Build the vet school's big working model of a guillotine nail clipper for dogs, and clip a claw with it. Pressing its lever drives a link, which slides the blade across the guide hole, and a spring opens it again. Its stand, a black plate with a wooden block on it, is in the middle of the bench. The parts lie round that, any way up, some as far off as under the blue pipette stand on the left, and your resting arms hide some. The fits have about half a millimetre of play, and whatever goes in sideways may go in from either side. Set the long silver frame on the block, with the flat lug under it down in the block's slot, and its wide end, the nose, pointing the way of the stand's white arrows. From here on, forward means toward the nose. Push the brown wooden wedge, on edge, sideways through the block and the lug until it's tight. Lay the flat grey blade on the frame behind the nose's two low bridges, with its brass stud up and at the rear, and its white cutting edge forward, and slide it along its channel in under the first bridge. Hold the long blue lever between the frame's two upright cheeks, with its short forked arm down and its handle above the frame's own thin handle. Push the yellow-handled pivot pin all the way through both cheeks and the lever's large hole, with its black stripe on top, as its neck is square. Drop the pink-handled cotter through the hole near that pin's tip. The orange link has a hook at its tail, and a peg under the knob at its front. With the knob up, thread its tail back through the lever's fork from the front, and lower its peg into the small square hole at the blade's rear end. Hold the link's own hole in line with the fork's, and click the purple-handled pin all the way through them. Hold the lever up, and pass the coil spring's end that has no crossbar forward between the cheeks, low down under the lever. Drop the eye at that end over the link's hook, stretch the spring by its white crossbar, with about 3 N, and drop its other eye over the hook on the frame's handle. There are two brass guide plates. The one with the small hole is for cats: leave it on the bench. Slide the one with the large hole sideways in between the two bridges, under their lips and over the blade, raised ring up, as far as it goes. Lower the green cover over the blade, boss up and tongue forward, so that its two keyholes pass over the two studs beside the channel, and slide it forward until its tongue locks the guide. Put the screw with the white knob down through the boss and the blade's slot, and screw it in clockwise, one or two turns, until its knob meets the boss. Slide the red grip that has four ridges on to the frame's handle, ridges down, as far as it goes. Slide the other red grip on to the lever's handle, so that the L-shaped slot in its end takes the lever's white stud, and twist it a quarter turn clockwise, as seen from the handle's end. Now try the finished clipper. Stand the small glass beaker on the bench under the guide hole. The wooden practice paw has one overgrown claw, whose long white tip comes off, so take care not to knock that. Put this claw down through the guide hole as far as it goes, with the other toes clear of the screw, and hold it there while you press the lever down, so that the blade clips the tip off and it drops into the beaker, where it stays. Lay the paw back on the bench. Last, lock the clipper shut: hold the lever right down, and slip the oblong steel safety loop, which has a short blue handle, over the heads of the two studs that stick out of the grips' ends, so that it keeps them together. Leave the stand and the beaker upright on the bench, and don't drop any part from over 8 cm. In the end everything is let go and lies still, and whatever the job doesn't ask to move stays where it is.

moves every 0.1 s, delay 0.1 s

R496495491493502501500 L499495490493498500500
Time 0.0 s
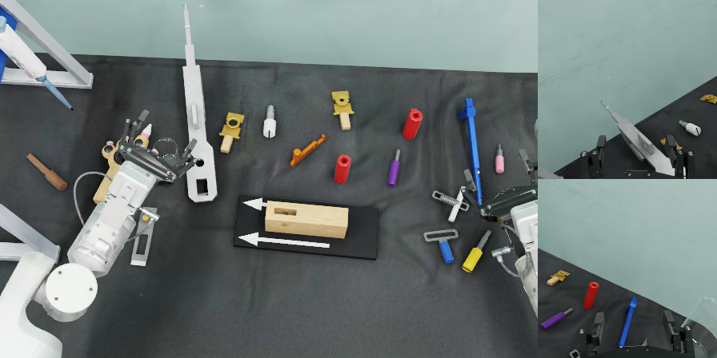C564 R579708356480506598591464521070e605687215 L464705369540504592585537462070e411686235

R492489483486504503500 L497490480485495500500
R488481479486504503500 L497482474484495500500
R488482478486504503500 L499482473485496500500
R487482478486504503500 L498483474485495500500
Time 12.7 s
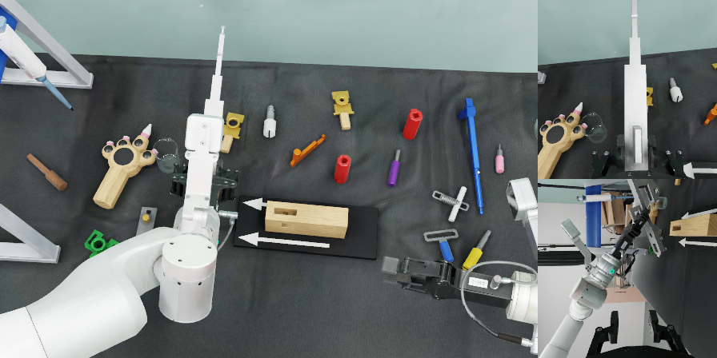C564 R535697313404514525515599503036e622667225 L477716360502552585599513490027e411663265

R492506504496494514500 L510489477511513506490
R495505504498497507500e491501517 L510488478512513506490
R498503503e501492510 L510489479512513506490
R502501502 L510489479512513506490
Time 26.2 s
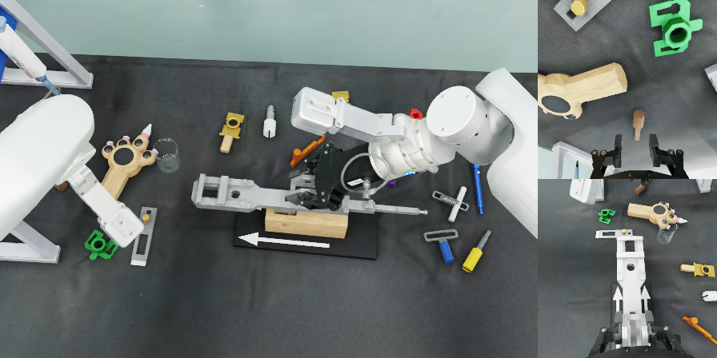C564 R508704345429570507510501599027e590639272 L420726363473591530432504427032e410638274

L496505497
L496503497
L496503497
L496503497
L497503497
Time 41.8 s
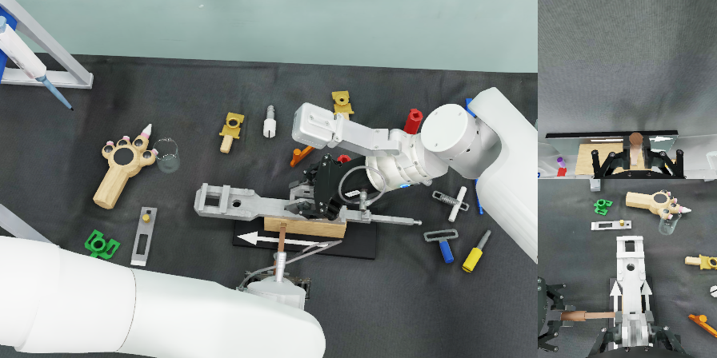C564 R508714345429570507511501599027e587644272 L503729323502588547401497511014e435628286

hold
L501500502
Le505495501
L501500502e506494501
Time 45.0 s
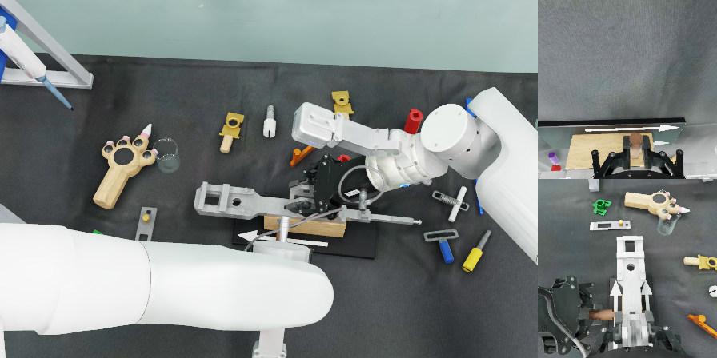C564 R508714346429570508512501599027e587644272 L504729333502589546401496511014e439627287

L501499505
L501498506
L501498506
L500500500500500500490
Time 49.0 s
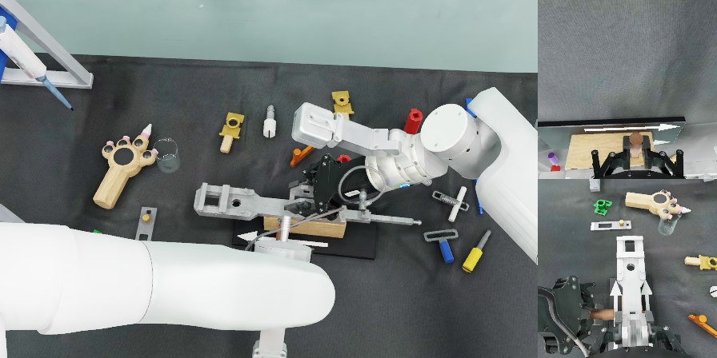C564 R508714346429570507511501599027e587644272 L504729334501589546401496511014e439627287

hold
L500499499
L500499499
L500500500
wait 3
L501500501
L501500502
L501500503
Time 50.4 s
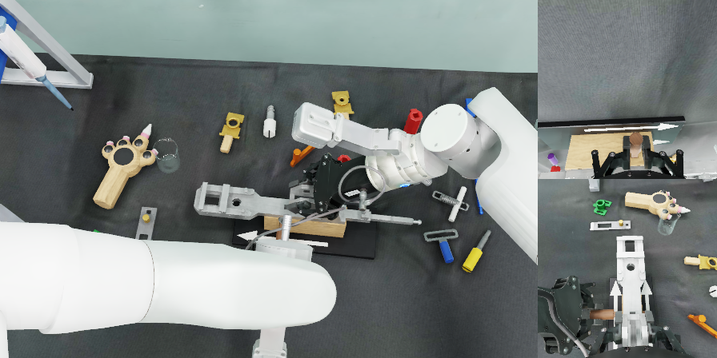C564 R508714346429570507511501599027e587644272 L504729334501589546401495512014e440627287

hold
hold
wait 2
L500499499502500500490
hold
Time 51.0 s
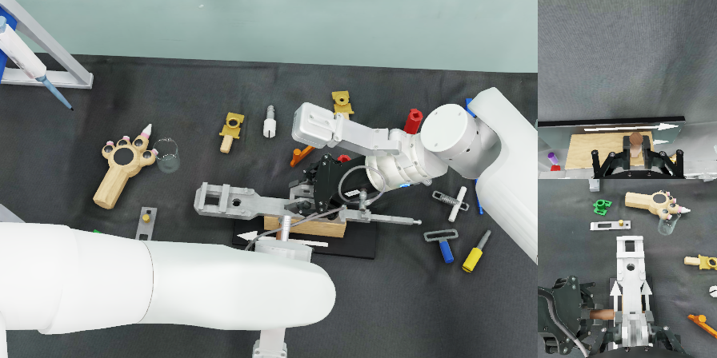C564 R508714346429570507511501599027e587644272 L504729334501588547401495511014e439627287

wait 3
L500500501
hold
L500500502
L500500503
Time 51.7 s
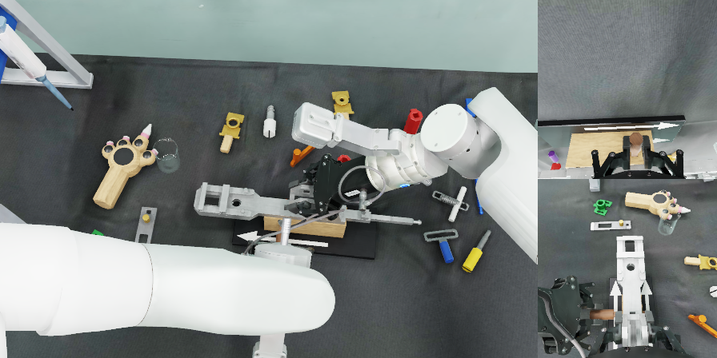C564 R508714346429570507511501599027e587644272 L504729334501588548401495511014e439627287

L500500503
L500500500
hold
hold
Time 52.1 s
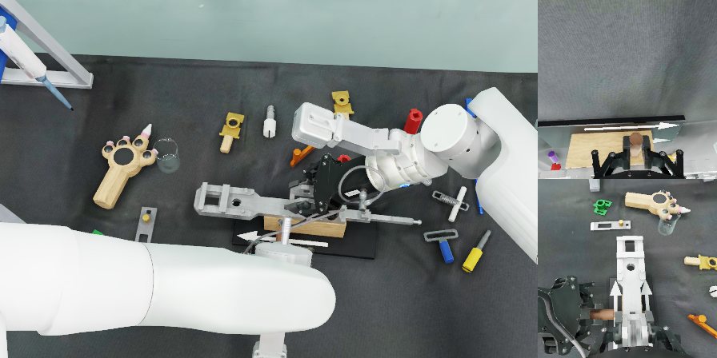C564 R508714346429570507511501599027e587644272 L504729334501588548401495511014e439627287

hold
hold
L500501500497500501490
L499502499494499501490
L499502500496499501490
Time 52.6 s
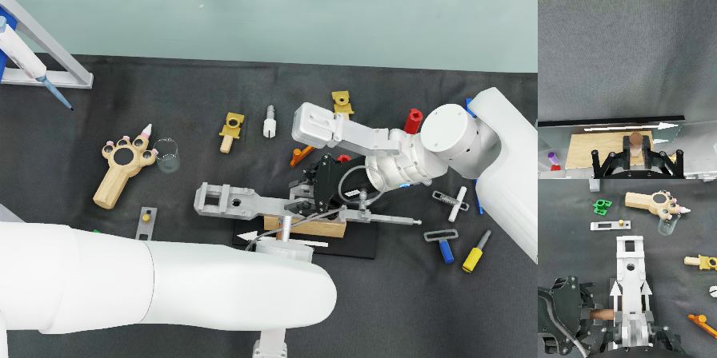C564 R508714346429570507511501599027e587644272 L504729334501589545401495511014e440626287

hold
hold
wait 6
L500501501
L500501502
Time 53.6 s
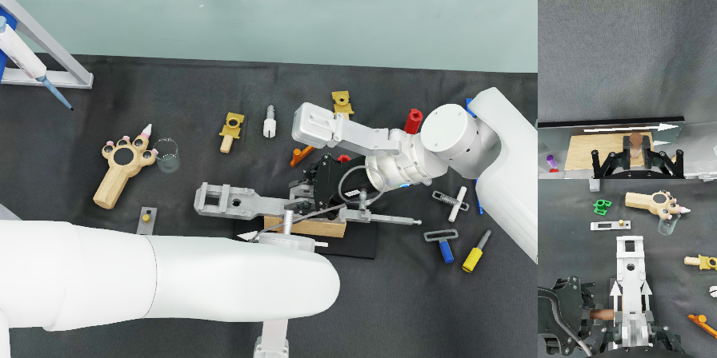C564 R508714346429570507511501599027e587644272 L504729334500590543401494511014e440626287

L500501502
L500501503
L500500503
L500500504
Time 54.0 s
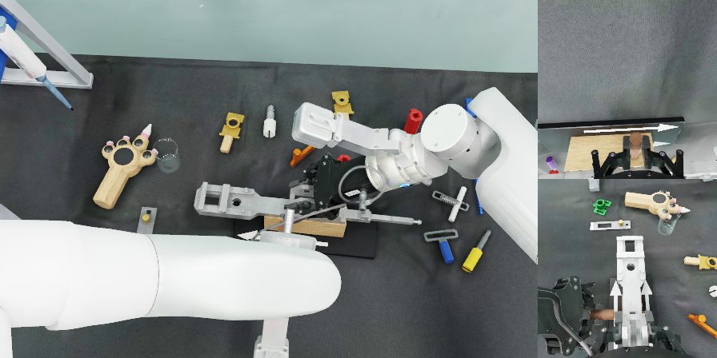C564 R508714346429570507511501599027e587644272 L504729334499590543401494511014e441627287

L500500504
L500499505
L500499505
L500499505
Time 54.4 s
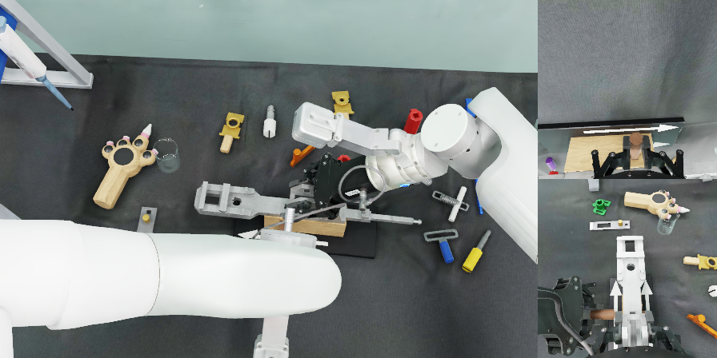C564 R508714346429570508512501599027e587644272 L504729334499590543401494511014e441627287

L500499506
L500499506
L500499505
L500498505
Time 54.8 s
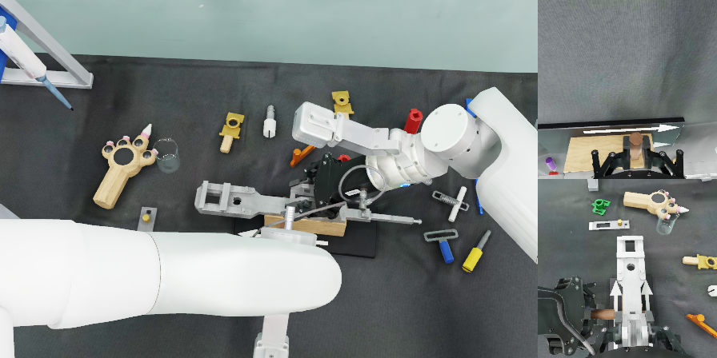C564 R508714346429570508512501599027e587644272 L504729335499591542401494512014e441627287

L500498504
L500498504
L500498504
L500498504
L500498504
L500499504
L500498504
R500500498500499500514 L500498504
L500498504
R500500499500500501496 L500499504
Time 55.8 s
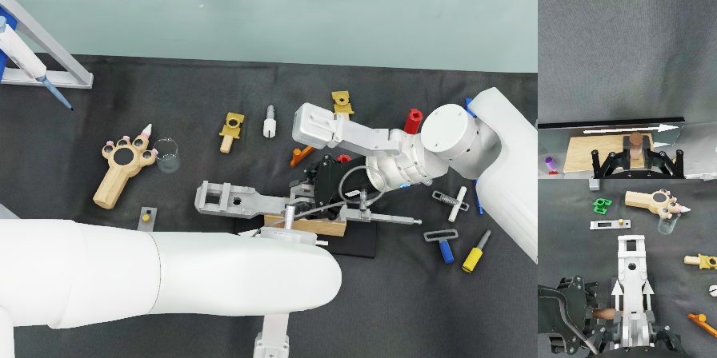C564 R508715345429570506511502599037e587644272 L504729335499590543401494511014e441627287

R499498502501500501491 L500499503
R499497501501500501494 L500499503
R499497500 L499499502
R499497500 L499499502
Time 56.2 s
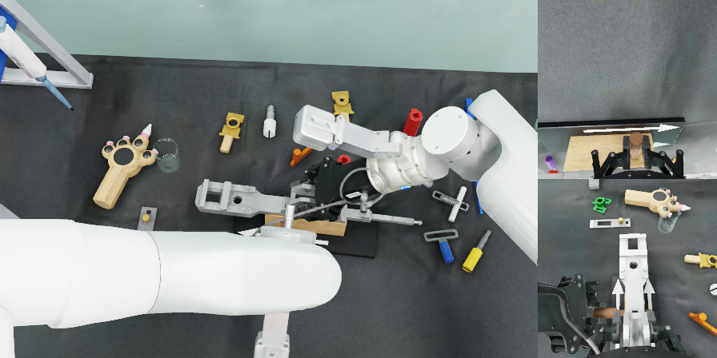C564 R508715346429570508512501599031e587644272 L504729335500590543401494511014e441627287

R498498500 L499499502
R498498500 L499499502
R499498500 L499499502
R499498500 L499499503
R499498500 L499499504
R499497500 L500499504
R498498500 L500499504
R498498499 L499499504
R498498499 L499499505
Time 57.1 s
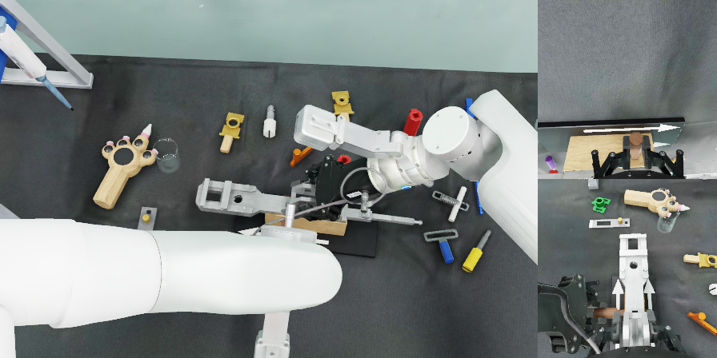C564 R509715346429570508512501599031e587645272 L504729335500590543401494511014e441627287

R498498499 L499499504
R498498499 L499499504
R498498498 L499499504
R498498498 L499499504
R497498498 L499499503
R497498498 L499499503
R497498498 L499499503
R497498498 L499499503
R497498498 L499499503
R497498498 L499499503
R497498498499499500507 L499499503500499500508
R497498498499499500507 L499499503
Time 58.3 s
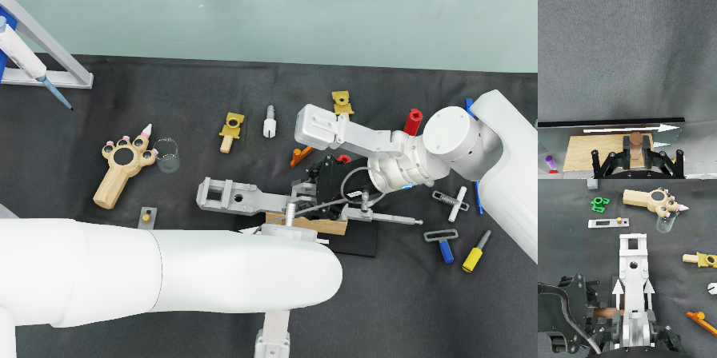C564 R509715346429570508512501599032e587644272 L505729336500591543401494512014e441627287

R497498499 L499499503
R498498500
R498498500
R498498500
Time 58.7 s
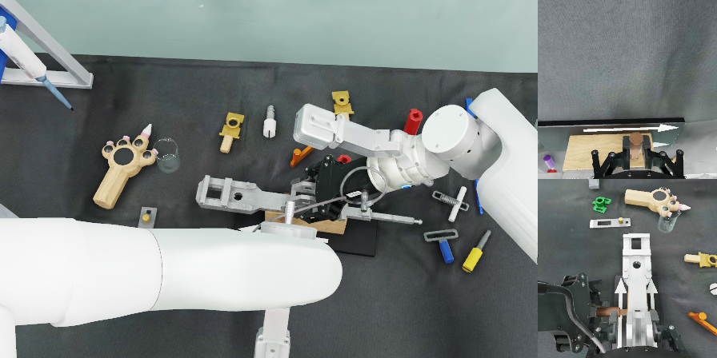C564 R509714346429570507512501599038e587644272 L504729336500590543401494511015e441627287

R500497499
R502495499
R507490499
R510486499
R508489500
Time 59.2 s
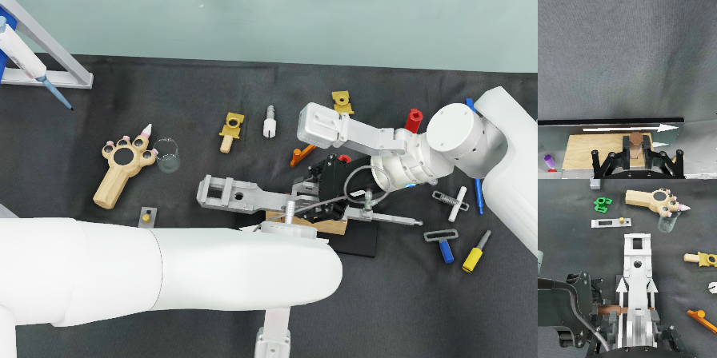C564 R511712345429570507511501599039e589643272 L504729336500590543401494511015e441627287

R507491500
R507491500 L499499501
R507490501 L499499502
R506491501
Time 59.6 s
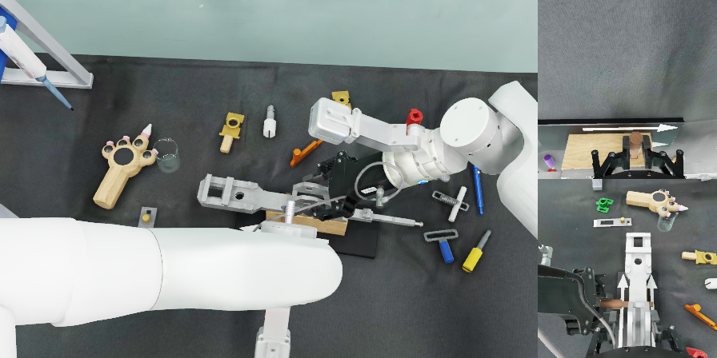C564 R513710345429570507511501599039e591642271 L504729336500590543401494511015e441627287

R506492501
R506492501 L500500501
R506492501 L500500502
R504494501
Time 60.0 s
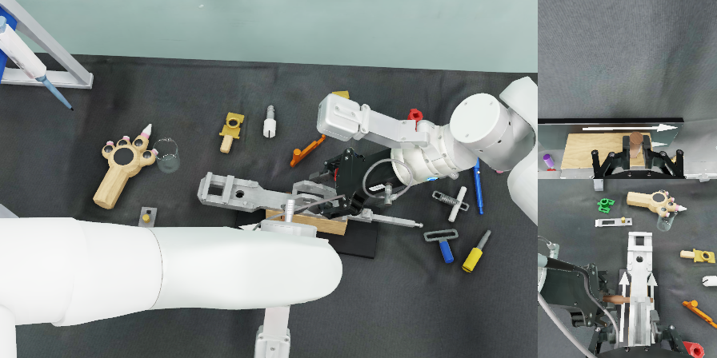C564 R515707344429570506510502599039e593640270 L504729337499590543401494511015e441627287

R503496503
R502497503 L501500499
R502497504
R501497504
R501498503
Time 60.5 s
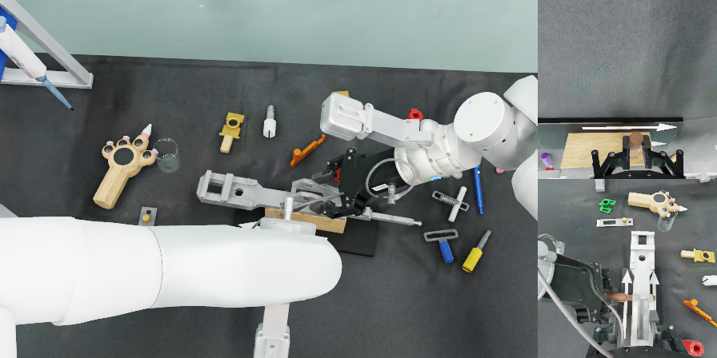C564 R516707344429570506510502599038e594640270 L504729338499590543401494510015e441627287

R502499503
R501499502
hold
hold
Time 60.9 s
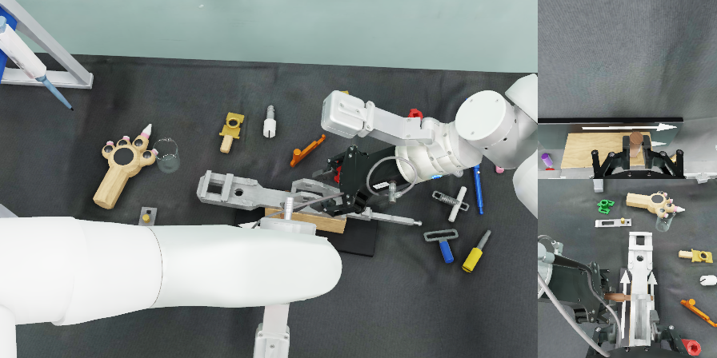C564 R516706345429570507511501599038e594640270 L504729338499590543401494510015e441627287

hold
hold
L501501500
L501502500
L501502500
L500502500
L500502500
L500502500
L500502500
L499502499
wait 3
L499501499500502498500
L499501499500504497500
L499500499499504497500
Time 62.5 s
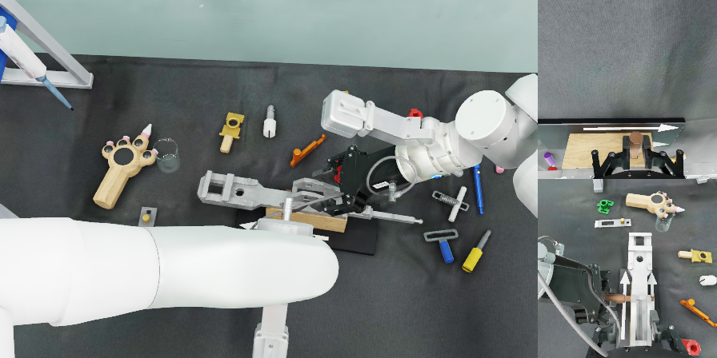C564 R516706345429570507511501599038e594640270 L505729338502590543401496513015e440627287

L499500499499504498500
L499499500
hold
L500499501
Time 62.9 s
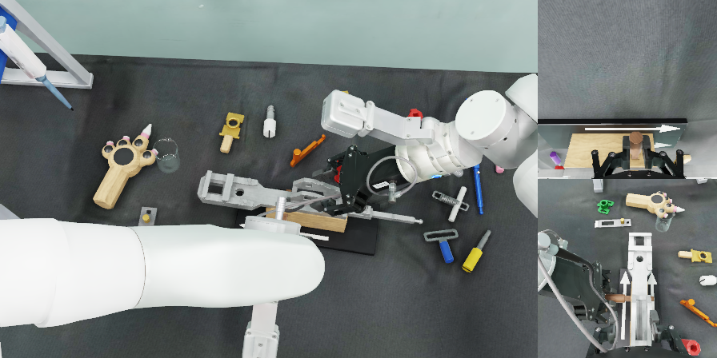C564 R516706345429570507511501599038e594640270 L504729338506590542401499517015e438627287

hold
hold
L500500501
hold
hold
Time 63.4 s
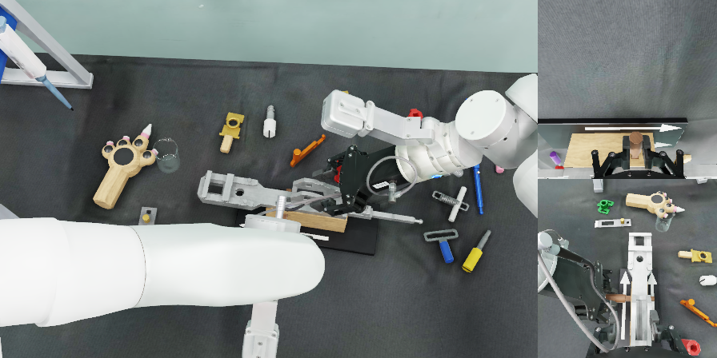C564 R516706345429570507511501599038e594640270 L504729338506590542401499517015e438627287

hold
hold
hold
L500500501
hold
L500500502
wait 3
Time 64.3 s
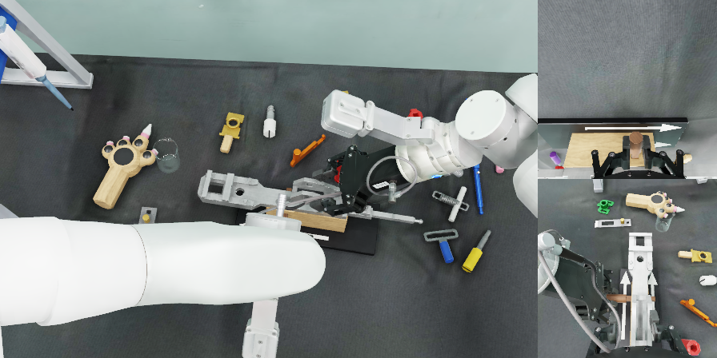C564 R516706345429570507511501599038e594640270 L504729339506590542401499517015e438627287

hold
L500500501500500500514
L500500500500500500507
hold
hold
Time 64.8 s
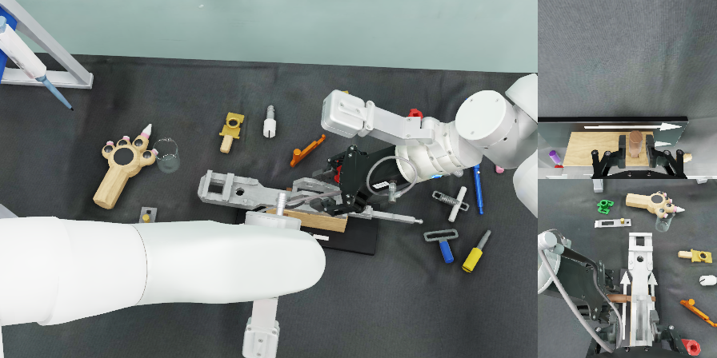C564 R516706345429570507511501599038e594640270 L504729339506590542401499517023e438627287

hold
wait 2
L499497499
L499494497
L499487495
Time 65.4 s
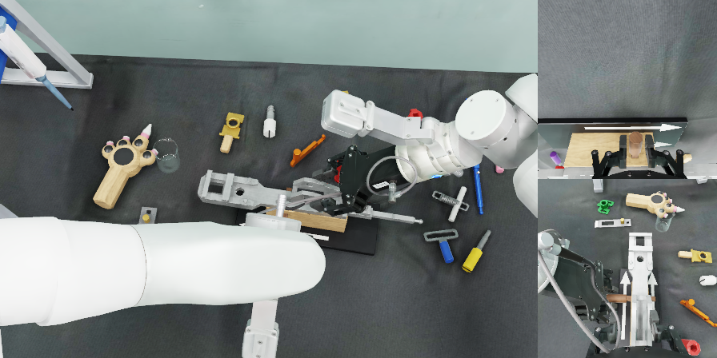C564 R516706345429570507511501599038e594640270 L504729338506591542401499517022e438626287

L500483493
L500482494
L500484495
L486486500499499500500
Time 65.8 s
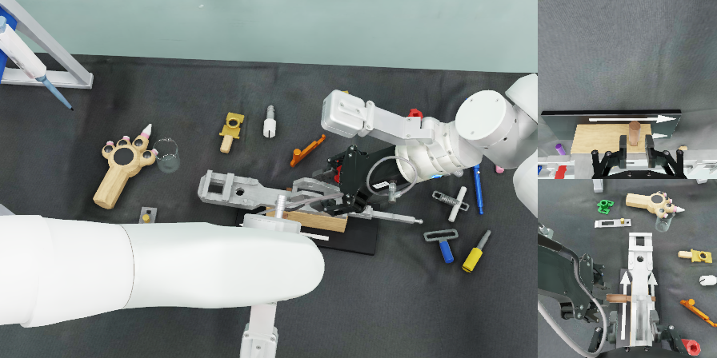C564 R516706345429570507511501599038e594640270 L504723335506591542401499517022e435623286

L472486505497498500500
L472489507498498500500
L471491507498499500500
L468493506497499500500
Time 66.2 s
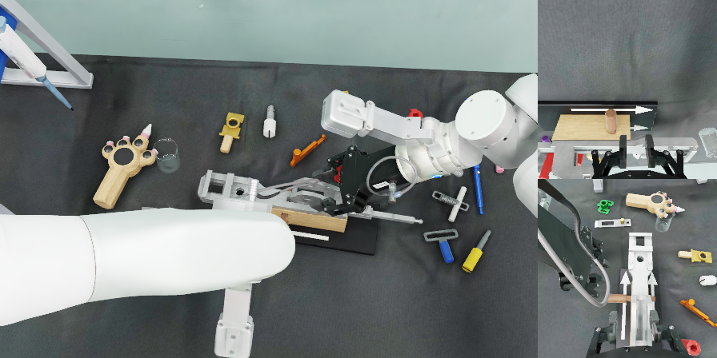C564 R516706345429570507511501599038e594640270 L494718337505592538401499516022e427619282

L465493509497498500500
L465496508497498500500
L463498509497498500500
L464500508497498500500e480504489
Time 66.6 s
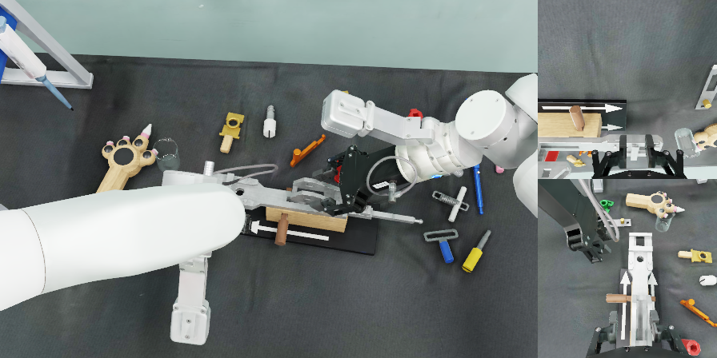C564 R516706345429570507511501599038e594640270 L481717339505594534401499515022e420617279

L464502509497498500500e482506491
L466506507496498500500
L466508507497498500500
L469510506497498500500
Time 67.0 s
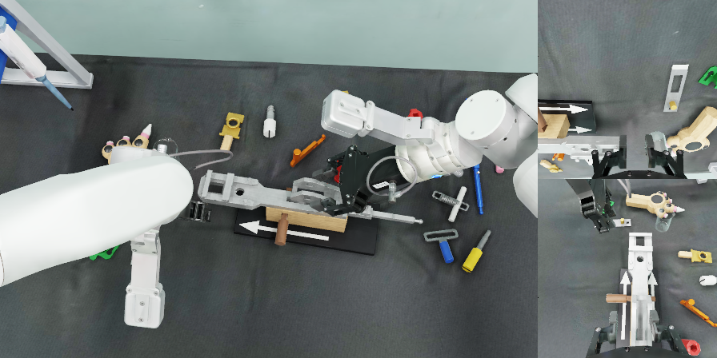C564 R516706345429570507511501599038e594640270 L467718343504595530401500513022e414619275

L473510504497498501500
L479509504
L483507503498499500500
L486506501
